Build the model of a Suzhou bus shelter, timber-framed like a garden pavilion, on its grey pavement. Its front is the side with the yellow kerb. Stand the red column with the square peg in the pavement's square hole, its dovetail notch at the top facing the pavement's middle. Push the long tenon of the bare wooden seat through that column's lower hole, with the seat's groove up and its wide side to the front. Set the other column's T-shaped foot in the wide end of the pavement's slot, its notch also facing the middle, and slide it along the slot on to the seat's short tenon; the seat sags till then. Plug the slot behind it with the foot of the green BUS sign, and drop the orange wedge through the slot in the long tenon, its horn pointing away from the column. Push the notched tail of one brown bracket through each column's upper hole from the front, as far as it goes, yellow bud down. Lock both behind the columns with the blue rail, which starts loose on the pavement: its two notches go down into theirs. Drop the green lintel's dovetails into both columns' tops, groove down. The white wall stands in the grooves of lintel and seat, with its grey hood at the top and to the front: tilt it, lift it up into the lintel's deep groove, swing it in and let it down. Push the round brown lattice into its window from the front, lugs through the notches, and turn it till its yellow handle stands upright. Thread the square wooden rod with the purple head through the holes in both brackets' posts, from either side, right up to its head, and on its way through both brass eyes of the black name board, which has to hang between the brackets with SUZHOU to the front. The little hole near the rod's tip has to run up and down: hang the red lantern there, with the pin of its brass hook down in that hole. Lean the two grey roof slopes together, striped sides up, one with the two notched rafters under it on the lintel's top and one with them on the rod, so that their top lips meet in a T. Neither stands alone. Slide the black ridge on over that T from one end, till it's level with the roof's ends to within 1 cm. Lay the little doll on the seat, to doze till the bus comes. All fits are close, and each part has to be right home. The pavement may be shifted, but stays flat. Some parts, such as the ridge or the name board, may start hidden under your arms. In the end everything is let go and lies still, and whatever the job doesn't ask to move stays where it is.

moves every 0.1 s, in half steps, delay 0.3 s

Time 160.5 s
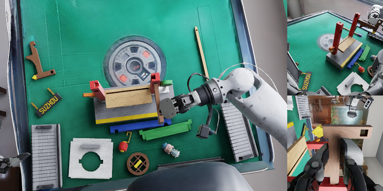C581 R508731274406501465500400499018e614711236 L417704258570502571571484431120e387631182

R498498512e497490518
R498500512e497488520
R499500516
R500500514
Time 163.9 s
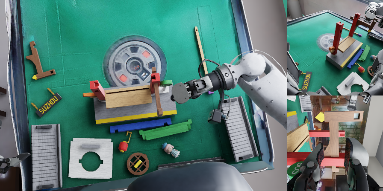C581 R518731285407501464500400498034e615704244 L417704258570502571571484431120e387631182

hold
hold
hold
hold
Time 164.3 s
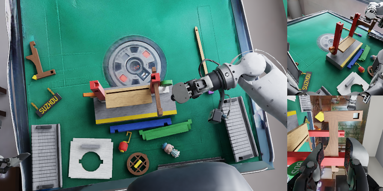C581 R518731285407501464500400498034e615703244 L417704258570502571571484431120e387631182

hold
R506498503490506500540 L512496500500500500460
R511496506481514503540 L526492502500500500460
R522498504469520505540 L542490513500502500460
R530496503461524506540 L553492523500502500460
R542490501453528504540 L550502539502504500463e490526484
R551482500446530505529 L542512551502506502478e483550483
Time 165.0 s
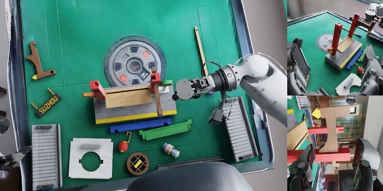C581 R521729287403493476504401514084e620702239 L423704260570503571571484431071e387632182

R560472494441530504514 L527524571505510509492
R560466490439530504505 L515538581504514515500
R565458484437524504500 L502550589502514525500
R566454478435520504500 L491558594498512534500
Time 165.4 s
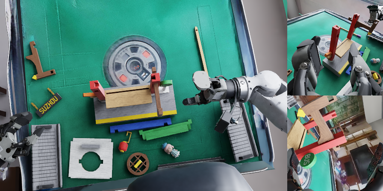C581 R529725289401484500514412546119e629697230 L430708269573506568568486428042e385641180

R564450478435514502500 L481556594497512542500
R561448475433508501500 L475552591497512546500
R554450478433504499500 L474550587492510551500
R546454477433500499500 L475550581487508557500
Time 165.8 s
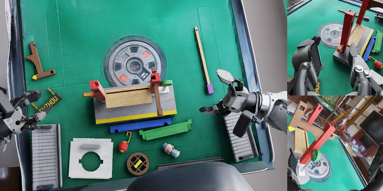C581 R542715287404486523527444578120e640680219 L429723285576529558560499420042e383665182

R535462483437496500500 L476550571484508558500
R526470488443494501500 L477550565482510558500
R517478493453494502500 L478552557480510558500
R509486493461494502500 L481552554478508557500e530500600
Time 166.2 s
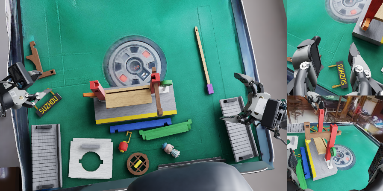C581 R552707284404498529529490595120e644661212 L423737300560565547552513416042e386682194

R503492496469494501500 L482558548477508557500e536494603
R501496496475494502500 L479560543475508557500
R500498498488498502500 L482570536475508553500
L485576532478508547500
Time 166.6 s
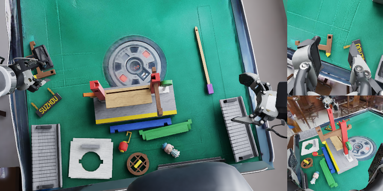C581 R554704282403505524524522594120e644654209 L416751311524593528539517409042e395686215

L487570518485504530500
L490562511492502515500
L491552505497500506500
Re497490508 L496542501e512494516
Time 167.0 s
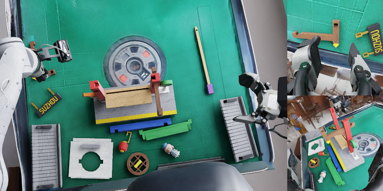C581 R555704283403506523524525594120e644653210 L414764316499599516530515406042e403686229

Re497490508 L498524500e503490509
L494506499
L499498504
L500500502
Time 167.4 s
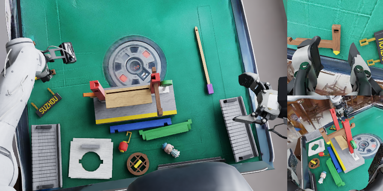C581 R555704282403505523524526594120e644652210 L412773316496599514530514406042e408687233

hold
hold
L500520502
L497538504
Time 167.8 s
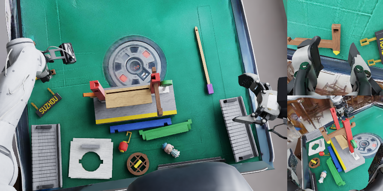C581 R554704282403506523524526594120e644652210 L412773316496599514530515406042e408687234

L500538500
L498534498
L500528500e512494514
L498528498e512490514
L494514501
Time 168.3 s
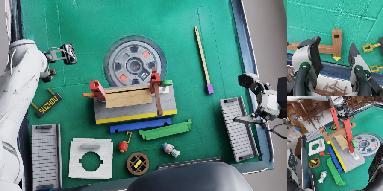C581 R554704282403506523524526594120e644652210 L412780318497599515530515406042e411688236

L495510503
L499512504
L500514502
L500516502
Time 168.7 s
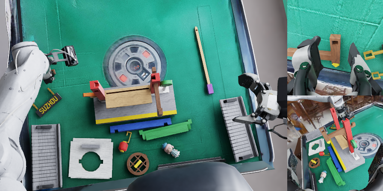C581 R554704282403506523524526594120e644652210 L412783317496599514530515406042e413687238

L498518500e512494512
L498512498500500500460e507492509
L494500499500500502460
L498498502500500500473
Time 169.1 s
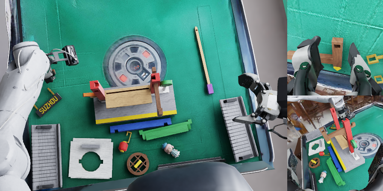C581 R554704282403506523524526594120e644652210 L413786318497599514530514406042e415688239

L498500500500500500485
L500500500500500500485
L500500500500500500485
hold
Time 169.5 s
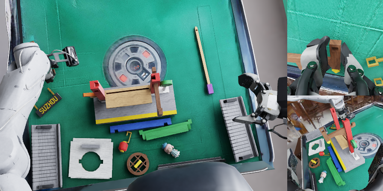C581 R554704282403506523524526594120e644652210 L412786318497599514530515406016e415686239

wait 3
L500480500
L500462500
L501440504
L506428503
L517420495506504489490
L529416484507506481490
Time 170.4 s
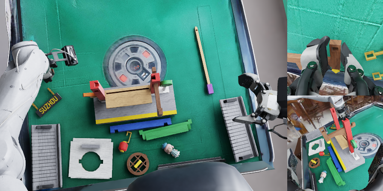C581 R554704282403506523524526594120e644652210 L412780317496599514530514406016e411684237

L534414463508508473490e428446444
L547412451512510465490e426444429
L547420435510512463490
L552428429511512459490
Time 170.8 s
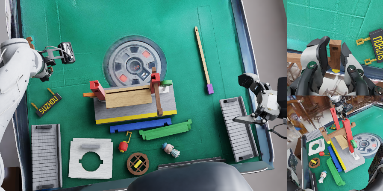C581 R554704282403506523524526594120e644652210 L419761312513597519528514405016e398676227

L555434426509512457490
L552442419507512457490
L554446416507510457490
L555448414505510456490
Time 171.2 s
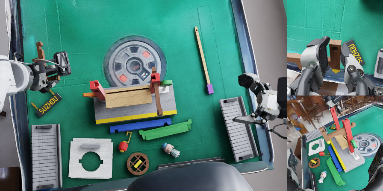C581 R554704282403506523524526594120e644652210 L431747298544587523524513404016e388669211

L555454412505512454490
L555456410505512454490
L556462408501510454490
L558462408501510454490
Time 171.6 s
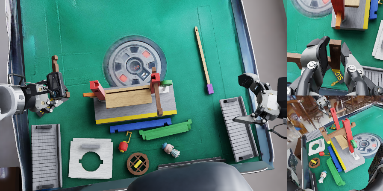C581 R554704282403506523524526594120e644652210 L441736284569569523521511403016e383666198

L558468406500508453490
L560470406498508451490
L559474414498508453490
L555478422497506455490
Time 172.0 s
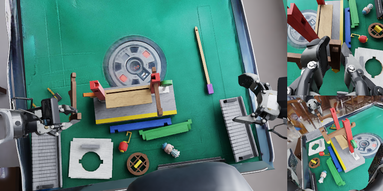C581 R554704282403506523524526594120e644652210 L455726264592536518517507402016e382664188

L547486447496504461490
L542490464495506467490
L525496496497504479490
L509504518500500490490
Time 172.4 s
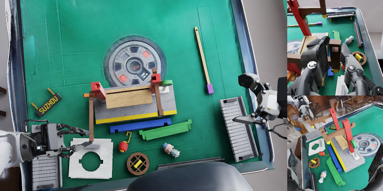C581 R554704282403506523524526594120e644652210 L464722252598510515515502401016e382665186

L504502515
L501500504
hold
hold
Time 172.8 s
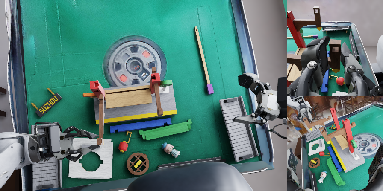C581 R554704282403506523524526594120e644652210 L468721253599500513513500401016e382669189

L499498504498494500490
L499498508498488500490
L499498506498486498490
L497498504496486497490
L499502504498492500490
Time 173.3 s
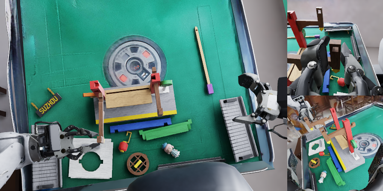C581 R554704282403506523524526594120e644652210 L467721254598500518518500402016e382669189

L499502504
L501500504
L499500508
L499500508
